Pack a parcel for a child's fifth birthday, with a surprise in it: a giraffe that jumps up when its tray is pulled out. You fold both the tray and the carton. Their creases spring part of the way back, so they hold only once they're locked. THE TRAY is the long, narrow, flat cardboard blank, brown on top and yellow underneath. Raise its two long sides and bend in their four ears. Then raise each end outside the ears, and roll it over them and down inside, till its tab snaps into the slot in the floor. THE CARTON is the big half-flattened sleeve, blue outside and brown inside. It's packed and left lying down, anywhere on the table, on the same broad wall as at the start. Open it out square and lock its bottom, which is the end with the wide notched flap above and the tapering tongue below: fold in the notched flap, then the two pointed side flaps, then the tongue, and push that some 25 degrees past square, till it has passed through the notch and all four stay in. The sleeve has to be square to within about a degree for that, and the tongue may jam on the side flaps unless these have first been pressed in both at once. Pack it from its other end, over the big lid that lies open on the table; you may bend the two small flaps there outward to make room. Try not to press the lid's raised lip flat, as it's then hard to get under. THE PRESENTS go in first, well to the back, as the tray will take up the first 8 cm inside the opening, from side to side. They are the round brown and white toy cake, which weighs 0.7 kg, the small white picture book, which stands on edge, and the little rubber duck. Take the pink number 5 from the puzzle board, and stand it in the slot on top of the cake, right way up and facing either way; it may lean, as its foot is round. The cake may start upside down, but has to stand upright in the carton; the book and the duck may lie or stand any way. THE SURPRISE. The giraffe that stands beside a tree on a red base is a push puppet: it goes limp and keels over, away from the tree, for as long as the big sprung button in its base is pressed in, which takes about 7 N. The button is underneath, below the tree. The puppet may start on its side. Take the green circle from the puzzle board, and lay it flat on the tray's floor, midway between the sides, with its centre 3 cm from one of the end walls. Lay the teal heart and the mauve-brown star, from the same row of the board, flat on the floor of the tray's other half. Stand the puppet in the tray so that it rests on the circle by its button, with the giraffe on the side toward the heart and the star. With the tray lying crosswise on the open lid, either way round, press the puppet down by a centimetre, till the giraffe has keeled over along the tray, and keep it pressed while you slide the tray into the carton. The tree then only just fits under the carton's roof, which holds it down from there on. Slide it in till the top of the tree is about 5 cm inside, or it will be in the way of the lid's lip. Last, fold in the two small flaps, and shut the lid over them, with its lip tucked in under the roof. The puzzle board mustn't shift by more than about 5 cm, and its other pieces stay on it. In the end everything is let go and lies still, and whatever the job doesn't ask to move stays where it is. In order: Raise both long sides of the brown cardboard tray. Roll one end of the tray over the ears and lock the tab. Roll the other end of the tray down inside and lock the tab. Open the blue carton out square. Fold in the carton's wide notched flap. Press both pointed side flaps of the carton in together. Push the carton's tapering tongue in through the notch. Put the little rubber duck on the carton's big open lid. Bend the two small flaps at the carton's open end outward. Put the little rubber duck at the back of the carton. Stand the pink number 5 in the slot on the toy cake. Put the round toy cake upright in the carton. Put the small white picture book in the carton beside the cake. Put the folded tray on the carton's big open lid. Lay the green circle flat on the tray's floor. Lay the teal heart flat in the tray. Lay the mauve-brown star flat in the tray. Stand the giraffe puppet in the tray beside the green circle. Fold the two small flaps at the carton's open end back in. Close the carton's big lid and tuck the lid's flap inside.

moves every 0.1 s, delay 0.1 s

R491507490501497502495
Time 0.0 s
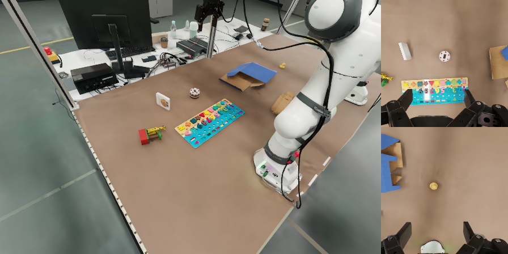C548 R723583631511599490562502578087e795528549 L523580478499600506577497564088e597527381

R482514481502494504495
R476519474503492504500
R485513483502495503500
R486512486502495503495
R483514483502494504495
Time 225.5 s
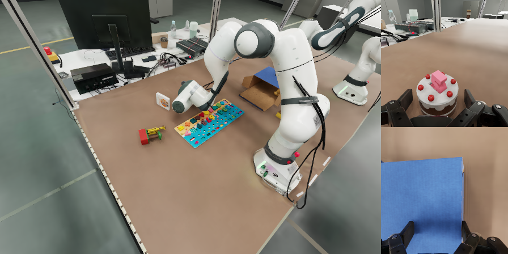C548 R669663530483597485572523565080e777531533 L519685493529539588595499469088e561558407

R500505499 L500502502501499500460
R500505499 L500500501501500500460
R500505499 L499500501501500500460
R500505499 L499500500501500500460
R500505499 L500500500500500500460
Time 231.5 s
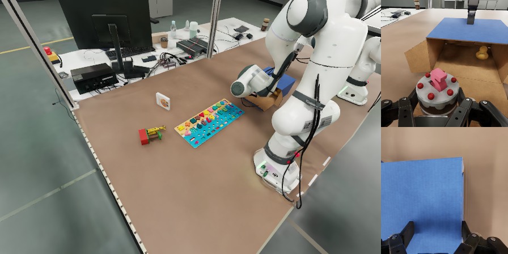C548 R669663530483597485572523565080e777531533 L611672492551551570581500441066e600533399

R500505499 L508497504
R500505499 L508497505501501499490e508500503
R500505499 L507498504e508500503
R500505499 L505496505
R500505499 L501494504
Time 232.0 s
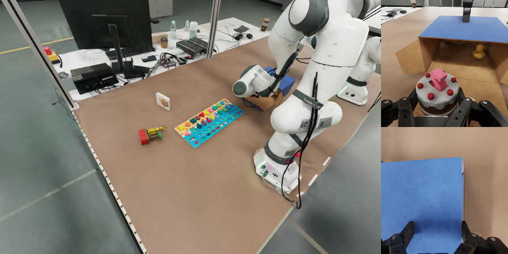C548 R669663530483597485572523565080e777531533 L614673493551552568580500440066e602533400

R500505499 L500494504
R500505499 L501494504
R500505499 L502494504
R500505499 L502494504
R500505499 L501494504
R500505499 L501494504
R500505499 L502494503
R500505499 L502494503
R500505499 L502494503
R500505499 L502494503
R500505499 L502494503
R500505499 L500496502
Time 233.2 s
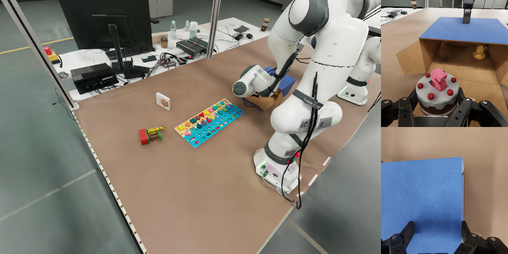C548 R669663530483597485572523565080e777531533 L614672493552551569580500440066e602533400

R500505499 L500498501
R500505499
R500505499
R500505499
R500505499
R500505499
R500505499
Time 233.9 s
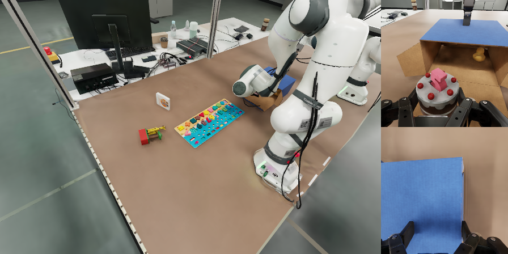C548 R669663530483597485572523565080e777531533 L614672494552550569580500440066e602534401

R500505499
R500505499 L510506509501500499490
R500505499 L520513518502499498490
R500505499 L517513517
R500505499 L516513516502499500490
R500505499 L516510517503499499490
R500505499 L516509514
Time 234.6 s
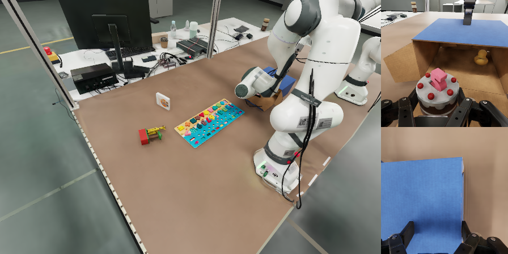C548 R669663530483597485572523565080e777531533 L622676500553546571580499441066e604538408

R500505499 L519512516501500499490
R500505499 L514506520503498499490
R500505499 L513505516503499499490e520510512
R500505499 L520509514502500499490
R500505499 L519503519503499498490
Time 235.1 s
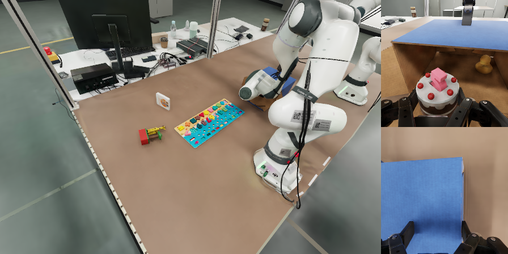C548 R669663530483597485572523565080e777531533 L632681508554543573580499441066e614544416

R500505499 L511500518503499499490
R500505499 L517505517501500500490e520511509
R500505499 L521504518502500499490e525512508
R500505499 L518501517
R500505499 L517505516
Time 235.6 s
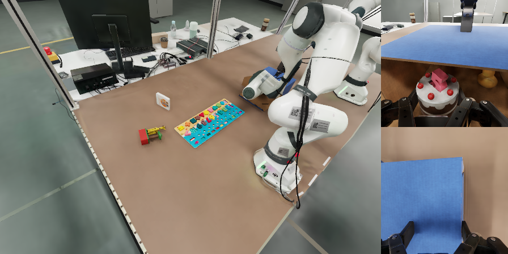C548 R669663530483597485572523565080e777531533 L643681518556537574580500440066e622548420

R500505499 L512502517
R500505499 L513499517e521508502
R500505499 L516504513e527510502
R500505499 L512505510
R500505499 L512502514
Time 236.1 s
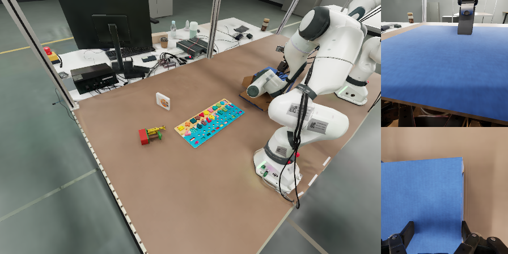C548 R669663530483597485572523565080e777531533 L650682525556538574580500440066e631552422

R500505499 L506502513
R500505499 L506503508e516508500
R500505499 L506503506e520508499
R500505499 L506503506
R500505499 L505503505
